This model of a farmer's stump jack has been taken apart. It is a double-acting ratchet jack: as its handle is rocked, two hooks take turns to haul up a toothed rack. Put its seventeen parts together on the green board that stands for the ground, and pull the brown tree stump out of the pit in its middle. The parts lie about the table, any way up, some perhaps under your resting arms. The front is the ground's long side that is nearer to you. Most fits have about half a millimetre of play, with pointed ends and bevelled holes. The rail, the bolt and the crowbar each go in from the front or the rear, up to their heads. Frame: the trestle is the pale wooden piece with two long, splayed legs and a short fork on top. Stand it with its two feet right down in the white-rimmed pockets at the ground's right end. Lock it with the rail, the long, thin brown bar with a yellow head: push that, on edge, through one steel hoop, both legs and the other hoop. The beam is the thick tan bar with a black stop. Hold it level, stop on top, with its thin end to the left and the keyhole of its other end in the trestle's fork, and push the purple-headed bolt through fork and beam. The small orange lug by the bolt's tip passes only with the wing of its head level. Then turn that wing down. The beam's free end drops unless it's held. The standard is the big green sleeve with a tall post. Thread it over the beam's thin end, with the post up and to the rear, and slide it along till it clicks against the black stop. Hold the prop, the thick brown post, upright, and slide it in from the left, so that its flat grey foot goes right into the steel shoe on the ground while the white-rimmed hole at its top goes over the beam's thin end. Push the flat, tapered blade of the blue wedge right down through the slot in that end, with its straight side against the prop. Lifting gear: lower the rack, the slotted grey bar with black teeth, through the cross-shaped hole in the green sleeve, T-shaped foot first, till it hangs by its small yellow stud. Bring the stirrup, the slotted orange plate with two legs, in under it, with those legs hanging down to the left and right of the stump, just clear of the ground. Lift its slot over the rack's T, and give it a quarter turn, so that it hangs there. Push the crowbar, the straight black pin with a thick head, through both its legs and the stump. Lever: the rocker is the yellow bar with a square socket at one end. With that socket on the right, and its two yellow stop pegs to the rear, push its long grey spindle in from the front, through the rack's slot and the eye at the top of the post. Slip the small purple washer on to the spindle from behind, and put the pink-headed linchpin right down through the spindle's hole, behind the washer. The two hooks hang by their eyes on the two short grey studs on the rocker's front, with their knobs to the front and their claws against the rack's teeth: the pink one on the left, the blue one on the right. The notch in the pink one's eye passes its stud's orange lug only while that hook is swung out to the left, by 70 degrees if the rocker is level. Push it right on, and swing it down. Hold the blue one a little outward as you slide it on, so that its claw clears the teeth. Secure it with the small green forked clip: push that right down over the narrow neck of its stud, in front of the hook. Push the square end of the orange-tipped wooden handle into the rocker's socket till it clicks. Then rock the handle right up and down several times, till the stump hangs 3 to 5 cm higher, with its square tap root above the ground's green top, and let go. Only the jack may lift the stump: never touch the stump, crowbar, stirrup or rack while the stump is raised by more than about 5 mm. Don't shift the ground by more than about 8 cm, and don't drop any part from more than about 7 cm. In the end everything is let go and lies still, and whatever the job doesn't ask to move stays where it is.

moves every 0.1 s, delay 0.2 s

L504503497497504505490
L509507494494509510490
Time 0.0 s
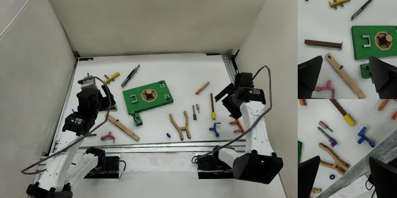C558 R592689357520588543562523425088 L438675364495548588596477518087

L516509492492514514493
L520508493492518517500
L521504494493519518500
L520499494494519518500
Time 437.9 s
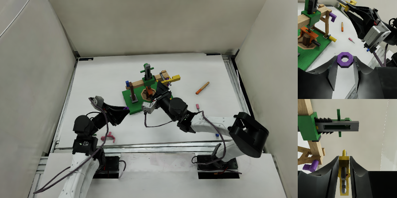C558 R502671380440501580502400502018 L469674349576492565556457429028

R468495495 L493488504511499502490
R480496504 L491486504513499503490
R491495514501503500490 L488485504514499503490
R496493515501504501490 L483483507516497504490
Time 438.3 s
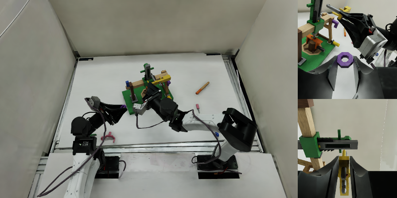C558 R491671379437501577501400502018 L466671349575487565557463427028

R498495510501503500490 L482482507517496505490
R503498505 L484482505516498506490
R504497503 L484483506515498506490
R503498503 L480485508513496507490
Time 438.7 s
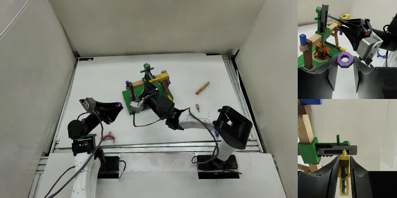C558 R489670381437500578502400501018 L461666351572480566562478425028

R503498503 L479487509511496507490
R503498503 L480489509509496507490
R503498502 L483490508508496506490
R502498501 L490492506506498504490
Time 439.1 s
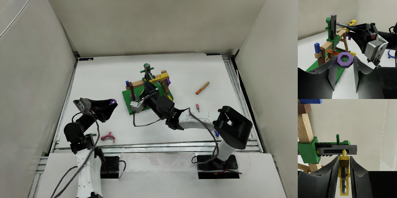C558 R489670382438500578502400501018 L454662353570478568568490427028

L491492506505498503490
L490493507503498502490
L487495510501496501490
L486495511501496501490
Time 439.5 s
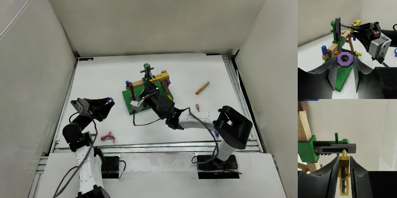C558 R490669382439499579502400500018 L452660353570477567569497427028

L487494510501496501490
L487492510502496501490
L489492509501496500490
L491492507501497500490
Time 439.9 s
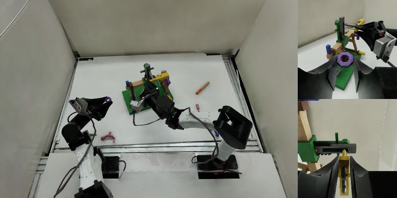C558 R490670382439500579501400501018 L449661354569478569571498429028

L493492506
L493492506
L494492506
L494491507
